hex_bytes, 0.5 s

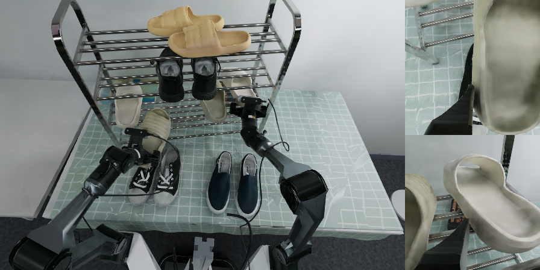R 206 670 640, 11 25 96, 99 0 -12, 95. L -192 708 398, 8 85 53, 99 -1 -15, 85. Camera 907, 2 82 57, 100 -3 0

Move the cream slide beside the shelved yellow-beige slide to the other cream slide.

80B7FB81780B8EE80900D7CB7AE6747EA8BE80B36D
